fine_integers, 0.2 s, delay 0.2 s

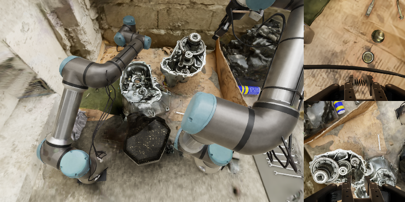R 462 -347 471, 13 22 -97, -86 51 0, 31. L 804 65 21, 0 0 -100, 94 34 0, 31. Camera -135 -19 986, 48 -2 -88, -7 -100 -2
46159,-34735,47132,-14463,25223,1911,3083,80442,6537,2083,-17985,-25735,-13,3072

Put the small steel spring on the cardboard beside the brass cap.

46162,-34739,47124,-14451,25217,1897,3039,80417,6627,1346,-17954,-25736,0,4710
